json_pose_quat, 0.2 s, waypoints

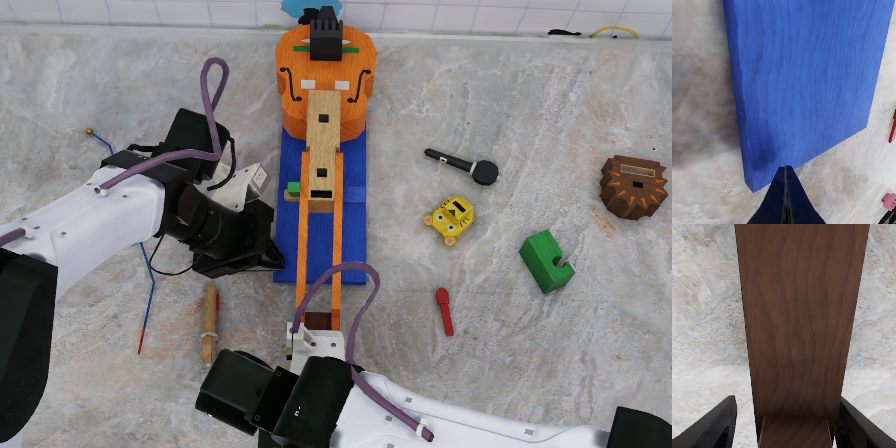R 168 19 47, 19 4 -98, 0 -100 -4, 51. L 373 65 32, 0 -62 -79, 0 -79 62, 0. Camera 1 8 841, 47 -2 -88, 1 -100 2
{"right": {"position": [0.168, 0.019, 0.047], "rotation": [0.018, -0.995, 0.002, -0.095], "gripper": 0.051}, "left": {"position": [0.373, 0.065, 0.032], "rotation": [0.327, 0.945, -0.002, 0.002], "gripper": 0.000}}

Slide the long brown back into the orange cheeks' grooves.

{"right": {"position": [0.161, 0.015, 0.046], "rotation": [0.016, -0.996, 0.002, -0.084]}, "left": {"position": [0.374, 0.064, 0.031], "rotation": [0.324, 0.946, -0.006, -0.001]}}
